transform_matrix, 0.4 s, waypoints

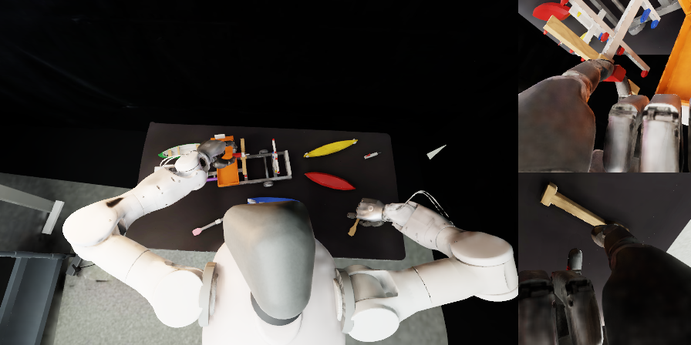R 272 -363 41, -3 -1 -100, -58 -82 3, 24, tips -42 -81 193, -39 -115 197, -20 -80 98, 0 -81 92, 18 -88 81. L 475 153 202, 9 -55 -83, 99 13 2, 11, tips -38 86 187, -37 110 193, -16 79 100, 3 80 94, 21 85 83. Camera 67 45 1156, 34 1 -94, 4 -100 0
right matrix: 0.816 -0.578 -0.034 0.272 -0.578 -0.816 -0.008 -0.363 -0.023 0.026 -0.999 0.041; gripper: 0.024; thumb: -0.042 -0.081 0.193; index: -0.039 -0.115 0.197; middle: -0.020 -0.080 0.098; ring: 0.000 -0.081 0.092; little: 0.018 -0.088 0.081
left matrix: -0.092 0.992 0.092 0.475 0.824 0.128 -0.552 0.153 -0.559 0.025 -0.829 0.202; gripper: 0.011; thumb: -0.038 0.086 0.187; index: -0.037 0.110 0.193; middle: -0.016 0.079 0.100; ring: 0.003 0.080 0.094; little: 0.021 0.085 0.083

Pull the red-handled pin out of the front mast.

right matrix: 0.815 -0.579 -0.034 0.272 -0.579 -0.815 -0.009 -0.364 -0.023 0.027 -0.999 0.041; gripper: 0.023
left matrix: -0.094 0.991 0.093 0.468 0.825 0.130 -0.550 0.193 -0.557 0.025 -0.830 0.203; gripper: 0.000
